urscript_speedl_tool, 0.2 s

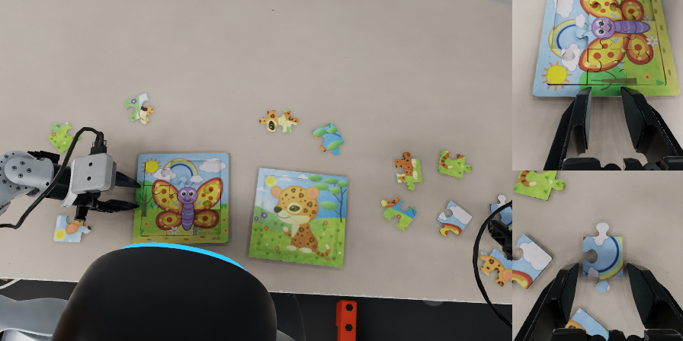R 391 660 128, 1 82 58, 100 1 -4, 48. L -193 656 174, 74 67 1, 2 -2 -100, 29. Camera 672, 0 95 31, 100 0 0

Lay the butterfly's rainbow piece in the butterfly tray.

speedl(in_tool([0.002, 0.002, 0.000, -0.03, 0.01, -0.02]), a=5) # right
rq_move(148) # right
speedl(in_tool([-0.011, 0.005, 0.005, -0.01, -0.01, -0.03]), a=5) # left
rq_move(162) # left
